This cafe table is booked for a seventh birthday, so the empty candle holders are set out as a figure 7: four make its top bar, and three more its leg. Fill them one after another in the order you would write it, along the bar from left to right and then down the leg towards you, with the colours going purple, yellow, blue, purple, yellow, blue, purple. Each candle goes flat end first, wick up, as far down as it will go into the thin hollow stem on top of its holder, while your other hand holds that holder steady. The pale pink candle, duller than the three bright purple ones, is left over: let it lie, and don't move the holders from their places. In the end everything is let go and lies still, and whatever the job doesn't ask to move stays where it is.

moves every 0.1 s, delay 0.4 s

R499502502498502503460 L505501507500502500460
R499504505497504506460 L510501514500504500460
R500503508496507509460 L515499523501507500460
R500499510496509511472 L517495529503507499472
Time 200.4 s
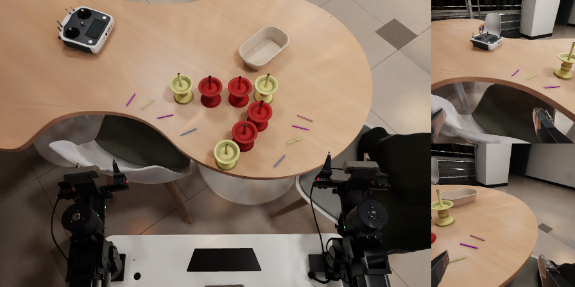C566 R582689333509511599600497491088 L419693328483517597599505516088

R500497512497510513484 L521493533504509499484
R500497512497510513494 L522490534506509499494
R500496510499508511500 L518487528506507499500
R500497511498508511500 L518488527505507499500
R499499512497509512500 L520492530504508499500
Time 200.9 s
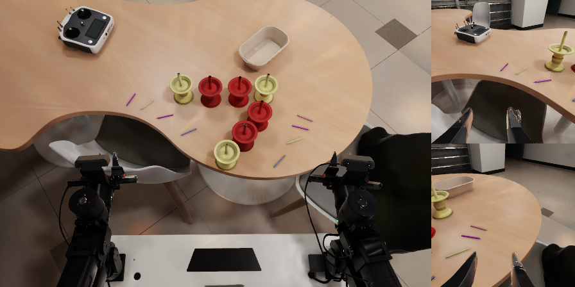C566 R580695335514524596599504485031 L425698336493524597600504506032

R498499512497509512500 L520495530503508499500
R498499512497509512500 L521494530503509499500
R499501513496510512500 L522495531502509499500
R499503513496509511500 L523497531501509500500
R498504512495509511500 L523497531501509500500
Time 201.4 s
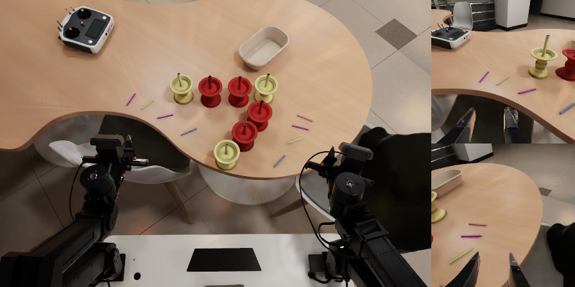C566 R579698340521536591594517472028 L434698350505524597600503494029

R498504513495509512500 L523498531501509499500
R498504513495510512500 L522499530501509499500
R497505513495510512500 L523499530501509499500
R497506514494509512500 L523499531501510500500
R498506513494508511500 L521499528500509500500
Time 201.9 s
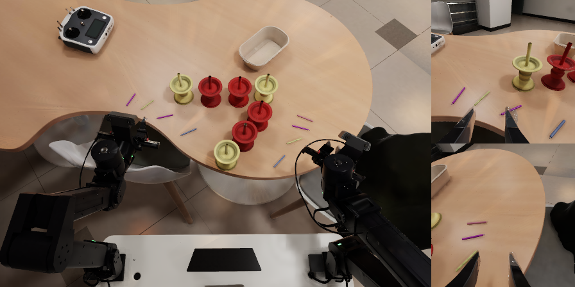C566 R578701345525549583586528458028 L444698365519524595598501480029

R496507513494508512500 L521501527499509500500
R496508514493510513500 L523503528499510500500
R497506512494508511500 L519503523499508500500
R497507513493509513500 L518502522499508500500
R496508515492511514500 L520501526500509499500
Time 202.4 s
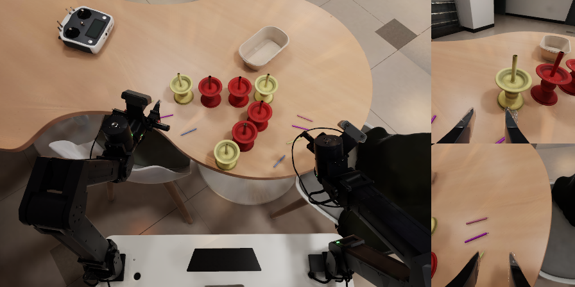C566 R576706350525563574574536443028 L453699379533524592594500467029

R494510517491512516500 L519501524500509499500
R495511515490513516500 L516502518499507500500
R495510514490513517500 L509500510499504500500
R496509513490514516500 L504500503
R496508511489514516500
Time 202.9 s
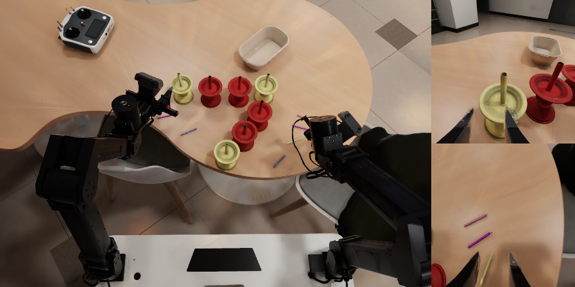C566 R574711356522577560557540428028 L462700392545524586589498454029

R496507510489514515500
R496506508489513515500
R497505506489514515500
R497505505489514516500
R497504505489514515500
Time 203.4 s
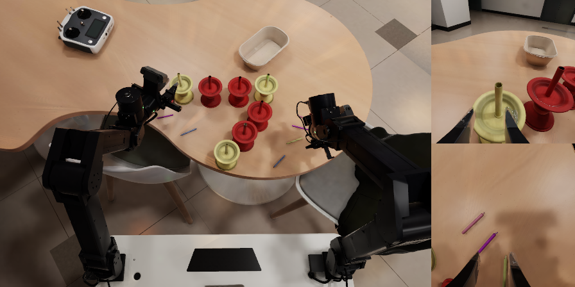C566 R571716363513590542530537412028 L464701396549525584587497450029

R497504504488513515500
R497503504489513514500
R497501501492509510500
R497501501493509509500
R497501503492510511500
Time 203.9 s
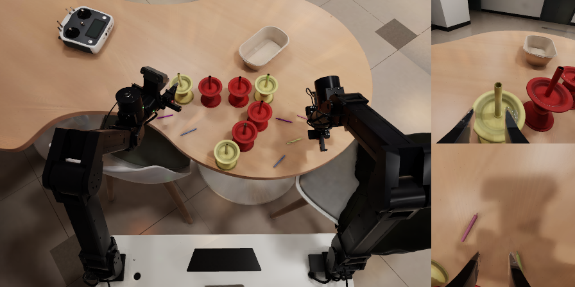C566 R569720366498597524503524403028 L465701396549525583587497450029

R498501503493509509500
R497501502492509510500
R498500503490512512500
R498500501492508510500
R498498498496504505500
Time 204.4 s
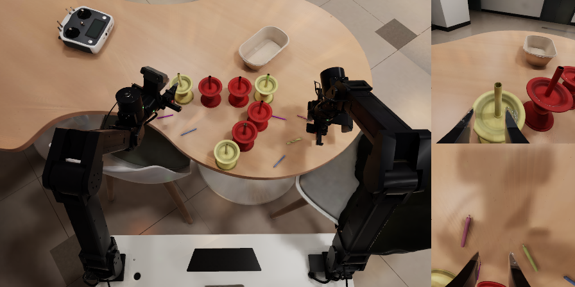C566 R567721368484598513485510402028 L465701396549525583587497450029

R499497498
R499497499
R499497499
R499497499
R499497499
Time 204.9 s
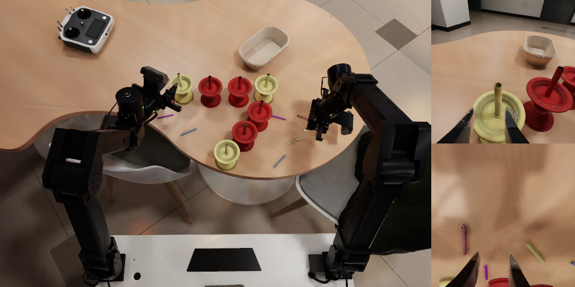C566 R568723369474596506473498404028 L465701396549525583587497450029

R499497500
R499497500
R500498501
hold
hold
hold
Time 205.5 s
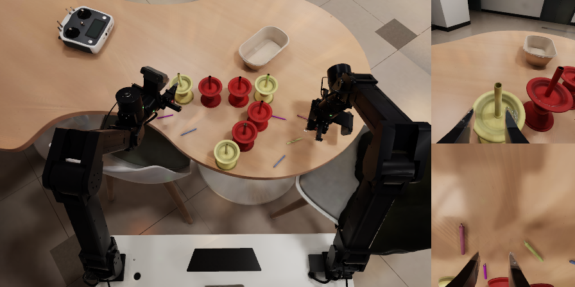C566 R567722368474596505472497404028 L465701396549525583587497450029

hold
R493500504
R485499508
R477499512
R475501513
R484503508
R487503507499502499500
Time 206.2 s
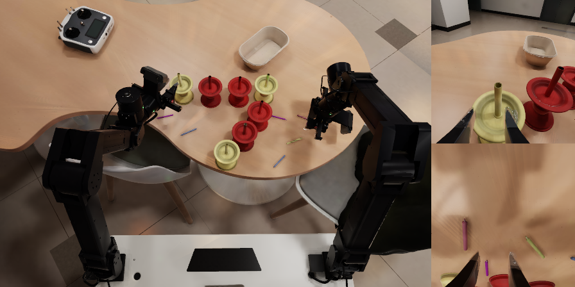C566 R566721370474596506472499404028 L465701396549525583587497450029

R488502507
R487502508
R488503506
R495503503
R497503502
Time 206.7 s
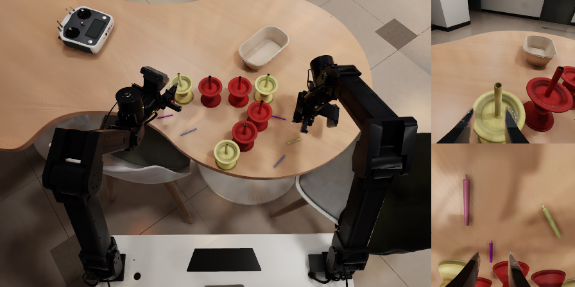C566 R556720374473596506472499404028 L465701396549525583587497450029

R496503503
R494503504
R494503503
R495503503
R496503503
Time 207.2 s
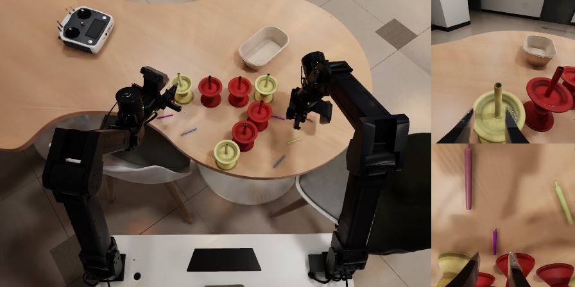C566 R552720377473596506472499404028 L465701396549525583587497450029

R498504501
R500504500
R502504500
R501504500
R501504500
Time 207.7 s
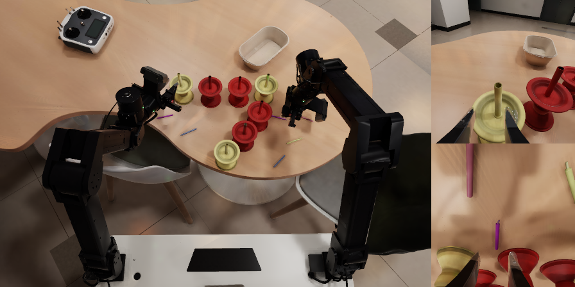C566 R549719378473596506472498404028 L465701396549525583587497450029

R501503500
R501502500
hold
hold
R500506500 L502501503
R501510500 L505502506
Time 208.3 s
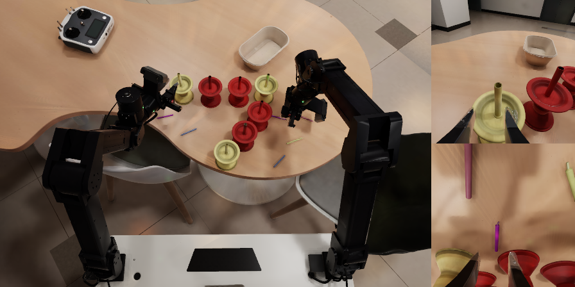C566 R549720378474596506472498404028 L465701396549525583587497450029

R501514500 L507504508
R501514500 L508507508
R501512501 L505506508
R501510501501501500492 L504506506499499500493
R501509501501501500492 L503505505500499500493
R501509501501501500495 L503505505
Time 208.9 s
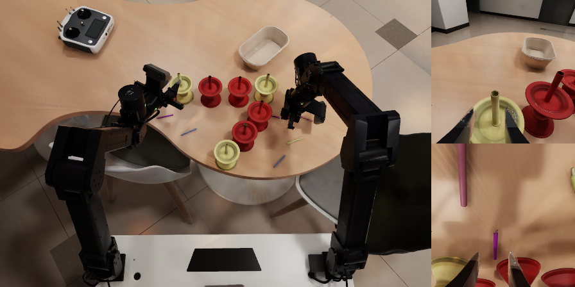C566 R549724378474596505471498404028 L467700398550524583586498449029

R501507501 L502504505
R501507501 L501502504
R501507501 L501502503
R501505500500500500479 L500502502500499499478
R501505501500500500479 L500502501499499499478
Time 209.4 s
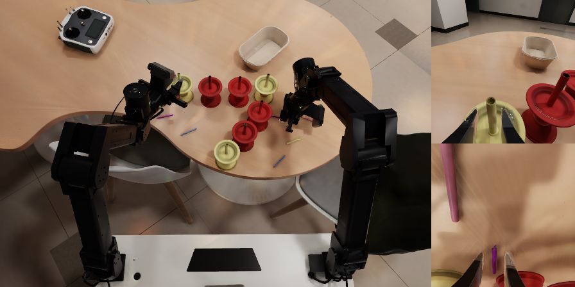C566 R549728378474596506471498404021 L469702400550524583586498449023

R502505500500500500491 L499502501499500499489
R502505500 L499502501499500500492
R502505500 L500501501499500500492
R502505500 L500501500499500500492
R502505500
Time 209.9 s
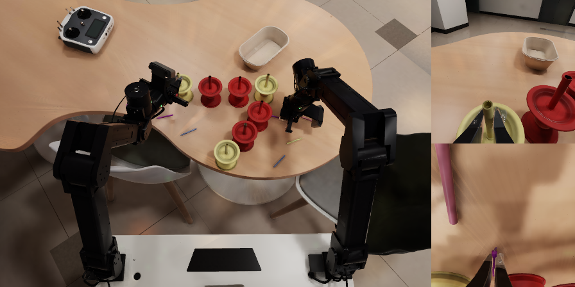C566 R549728378474596507471498404003 L469702401550524583586498449010

R502505500
R502505500
R502505500
R502505500
R502505500
R502505500
R502505500
R502505500
R502505500
R502505500
R502505500
R503505500
R505499499503494499497
R508494498507488499497
R510486495510483499497
R511478493511482499497
R509469495513481500497
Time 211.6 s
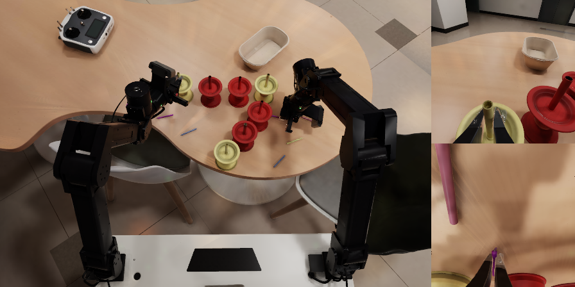C566 R549728378473596507471499404003 L470702401550524583586497449009

R506465497515480501497
R502465496514479501497
R499465495514479501497
R495465495514479501497
R493466494514479501497
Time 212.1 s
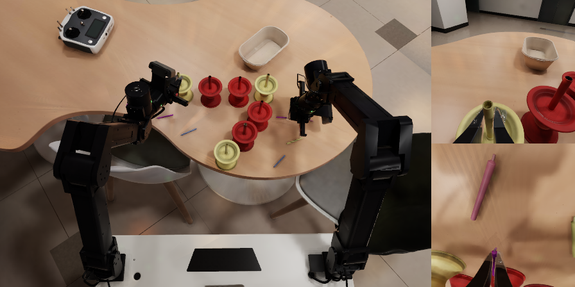C566 R554722376472595514495513401003 L470702401550524583586497449009

R488467495514479502497
R485468496514479502497
R480470498515480501497
R475471499516480501497
R470472502516480501497
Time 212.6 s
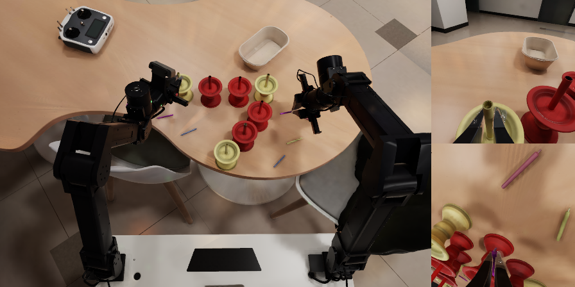C566 R554710374466591522521531407003 L470702401550524583586497449009

R468472504517480501497
R465473507518481500497
R462472509519481500497
R474479507513488501497
R474481508513489501497
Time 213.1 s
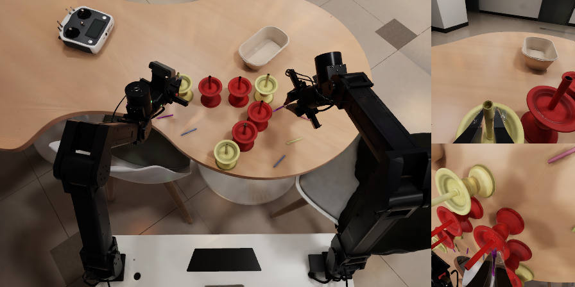C566 R546700374457586529546548425003 L470702401550524583586497449009

R469482510514488500497
R471482510513489500497
R470484512513489499497
R468486514514489499497
R469486513514489499497
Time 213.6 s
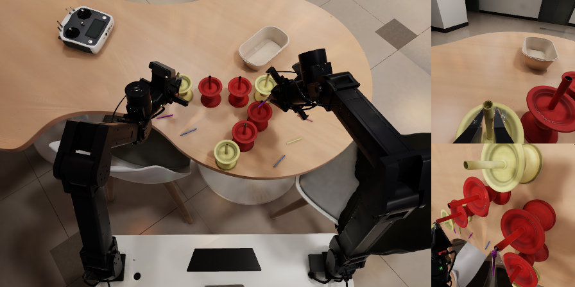C566 R531693376450579535562561450003 L470702401550524583586497449009

R467486513514489499497
R467485516515490498497
R467486515515490499497
R466486515515489499497
R465486517516489498497
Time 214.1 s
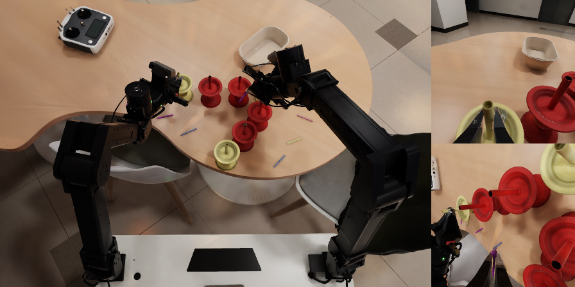C566 R517690381445574539569566472003 L470702401551524583586497449009

R469486514515491498497
R468486514516490498497
R467485517518489497497
R473487513515491498497
R474487511516490498497
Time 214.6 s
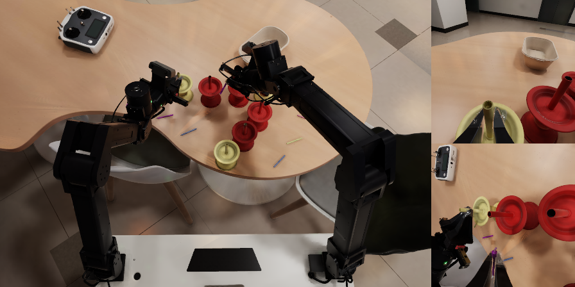C566 R502688387442568544574567496003 L470702401551524583586497449009

R472485514519489497497
R470485514522488496497
R471486511522487496497
R476485511522488496497
R479484511523488495497
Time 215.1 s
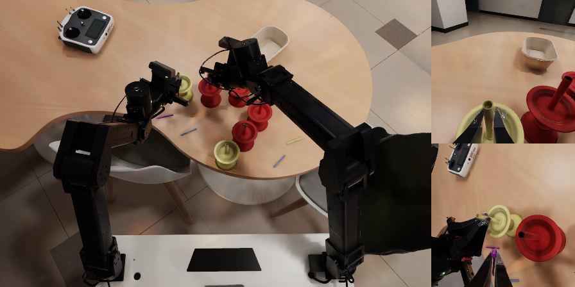C566 R489687393438561549576561520003 L470702401551524583586497449009

R480484509523488495497
R481484507524488495497
R482484507524489495497
R483484507523489495497
R488485504516492497497
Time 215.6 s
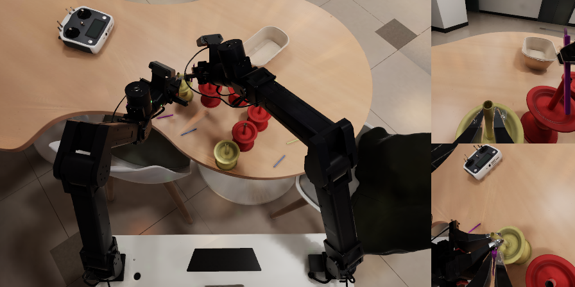C566 R478686398433552553574545549003 L470702401551524583586497449009

R490485503515493498497
R489485503515492498497
R488486502516492498497
R488488501515492498497
R488488501515493498497
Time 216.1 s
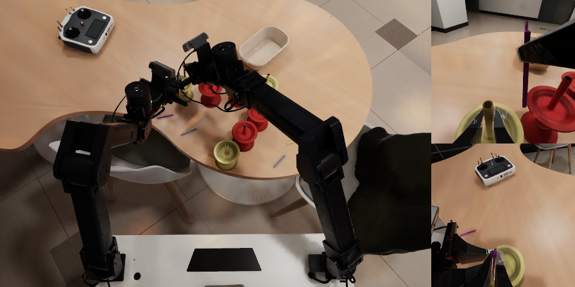C566 R472685400429543556569523569003 L470702401551524583586497449009

R489490501515493498497
R491488501513494499497
R493486500509495501497
R495487499505497502497
R496486498503497502497
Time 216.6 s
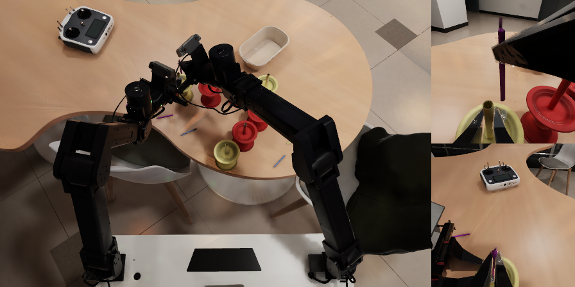C566 R468686402426536557563506577003 L470702401551524583586497449009

R497487499503498502497
R497487498503498502497
R497488498503498502497
R498489499502498502497
R498491499
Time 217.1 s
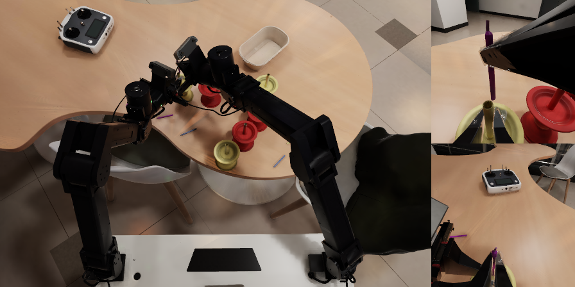C566 R467685402425533557561499580003 L470702401551524583586497449009

R499494499
R500497500
R500497500
R500497500
R500498500
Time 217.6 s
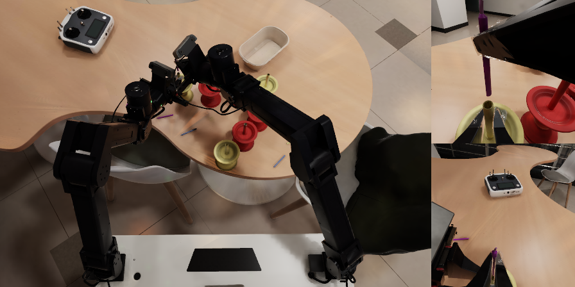C566 R466683402424531556559499581003 L470702401551524583586497449009

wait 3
R500502499
R500505499
R500506499
R500508499
R499509499
R499507500
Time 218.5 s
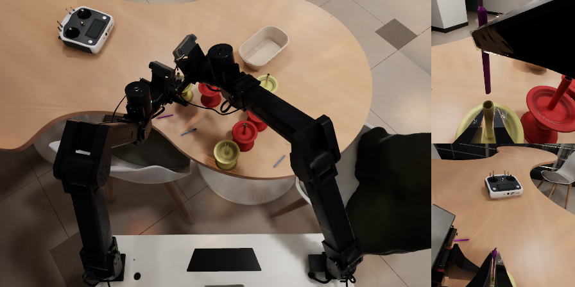C566 R466683402423531556559499581003 L470702401551524583586497449009

R500506500
R500507500
R500507500
R500506500
R500507500
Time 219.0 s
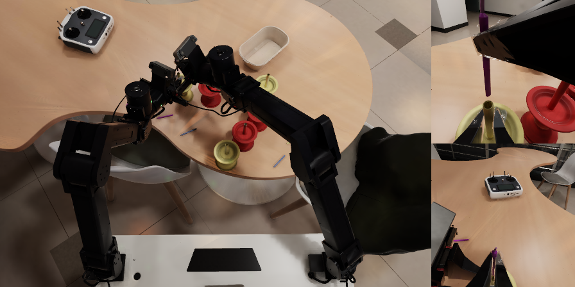C566 R466683402423530557559499581003 L470702401551524583586497449009

R500507500
R500506500
R500504500
R500503500
hold
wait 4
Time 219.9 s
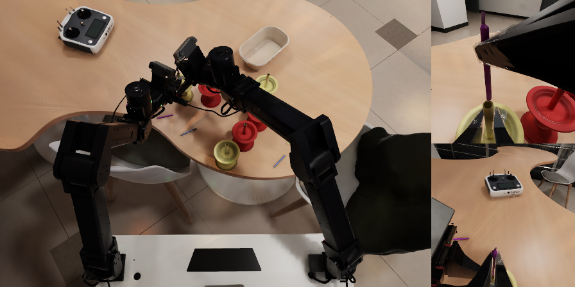C566 R466685402423530556559499581003 L470702401551524583586497449009

R499501500
R499503500
R499503500
hold
R500502500
R500503500
R500505500
R500506501
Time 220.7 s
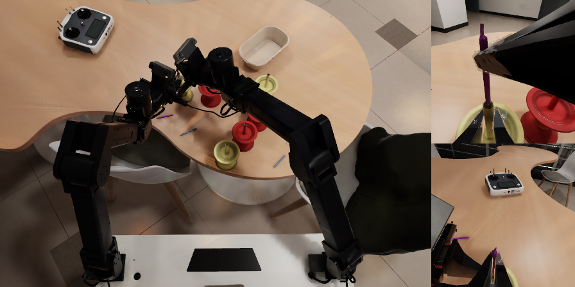C566 R466686402423531556559499581003 L470702401551524583586497449009

R500504500
hold
hold
hold
hold
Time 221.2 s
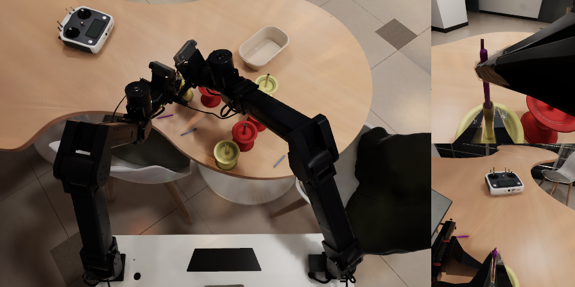C566 R466687402423531556559499581003 L470702401551524583586497449009

R501500500500500500517
R501501500500500500517
R500500500500500500513
R500498501
R500498501
hold
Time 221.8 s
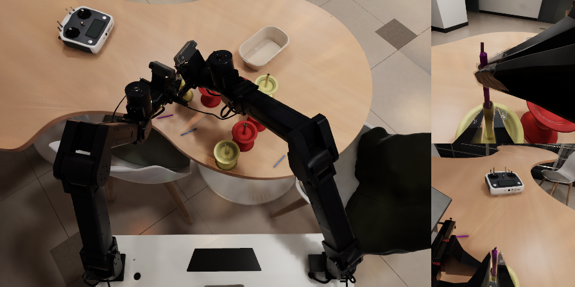C566 R466688402423531556559499581012 L470702401551524583586497449009

hold
hold
hold
hold
hold
hold
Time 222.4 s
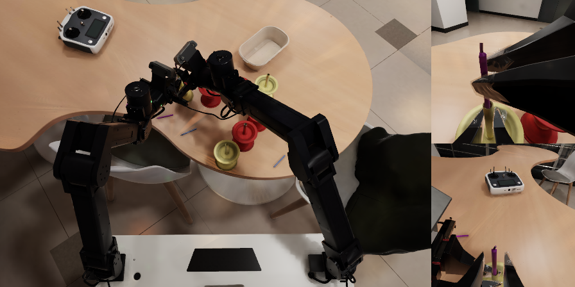C566 R466688402423530556559499581019 L470702401551524583586497449009

R511499495493502501500
R522497490487504502500
R532494486483505503500
R535489485482506505500
R526493488486504504500
R526497487486504503500
R529499483484504503500
R527497485486504503500
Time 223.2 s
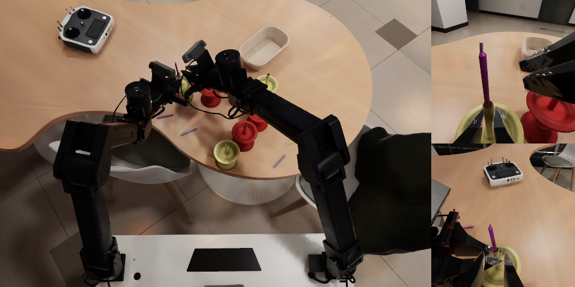C566 R473687398425538555562512577019 L470702401551524583586497449009

R528496485486505503509
R533499484483506503509
R526500485485504503505
R526500485485505503500 L500500500501500500520
R530502482483506503500 L500500500501500500520
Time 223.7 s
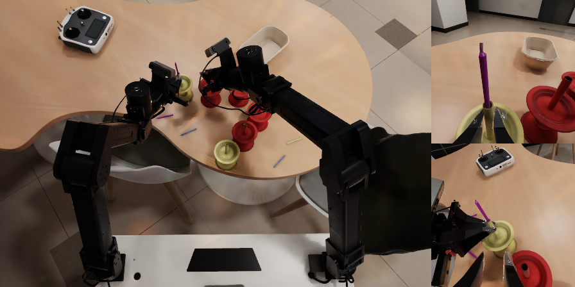C566 R488685394428547552568530567021 L470702401551524583586497449009

R524501485486505503500 L501499500501500500516
R524501486485505503500 L502496501
R530503484483507503500 L501496501
R521503485486505502500 L501495501
R522504485486506502500 L498496492501497500500
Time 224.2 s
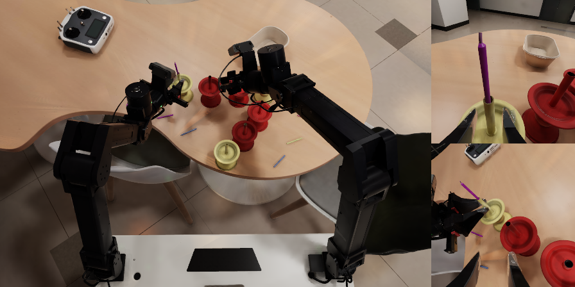C566 R502685388431556547572546551027 L469704401550526583586497449026

R528506483483507502500 L496497483500494500500
R534507480479509502500 L504495480500492500500
R536509480479511502500 L513492482501491500500
R534513479479511501500 L523494487500490500500
R532515479479511502500 L528496492500490500500
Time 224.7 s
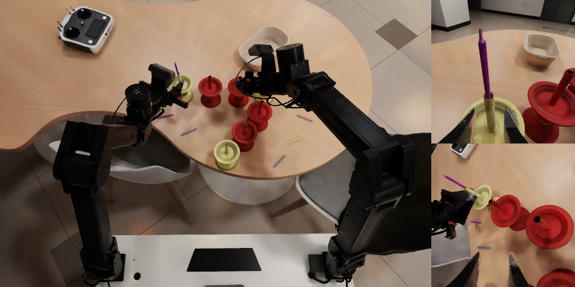C566 R513686383434564541575557533027 L469704399548526584587498451028

R519511485485507502500 L518497496500493500500
R519514485486507501500 L519498499500493500500
R522517484484508501500 L524500501499492500500
R518514485487507501500 L521501501499494500500
R521517486486508501500 L519503501498495500500
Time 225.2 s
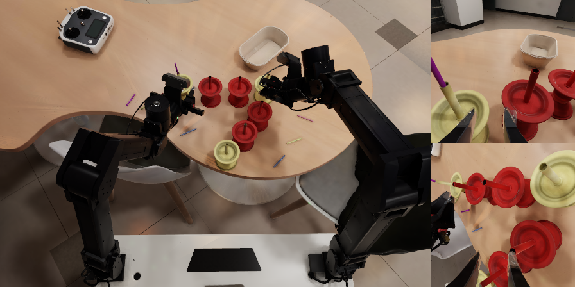C566 R529690377440573532578562503027 L477703393538526589592500461028

R523521484484509501500 L517503505498493500500
R517517486487507501500 L513502504499494500500
R517521486485509500500 L507502500
R520524486483511500500 L499502500
R522527484480513499500 L497501501
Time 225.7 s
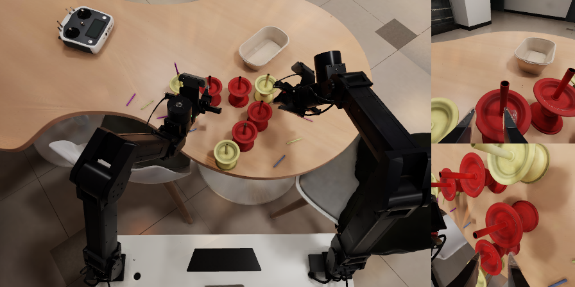C566 R539697371444579524577561480027 L488702394529526592595501470028

R521527484479514498500 L498501501
R518524486480514497500
R516522487480515497500
R513518489480515497500
R513517489480515496500
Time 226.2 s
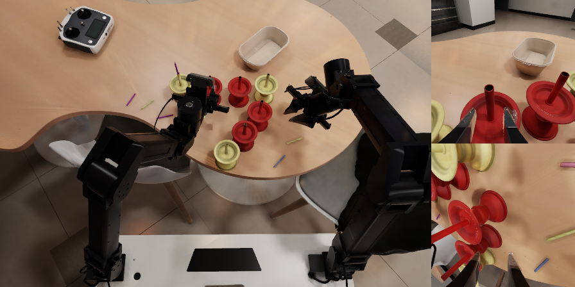C566 R549706367448584514572552454027 L492702394527526593596501472028

R511517489481515496500
R510516489481515496500
R506511492487511497500
R505509492488510497500
R505509492488509497500
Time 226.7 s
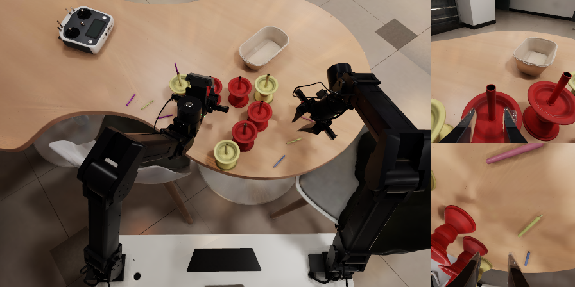C566 R556714363455589501561532427027 L492702394526527593596501472028

R506510491487509497500
R504507492490506498500
R504506493491506498500
R504507492491507497500
R505509491490507497500
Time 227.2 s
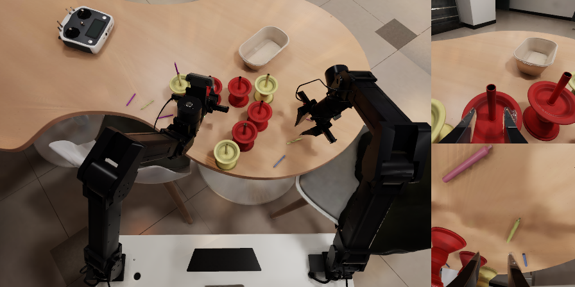C566 R559718362459591493549515414027 L492702394526527593596501472028

R505508491490507497500
R503505493492505498500
R502503493495502499500
R501502494496501499500
R501502494497500499500
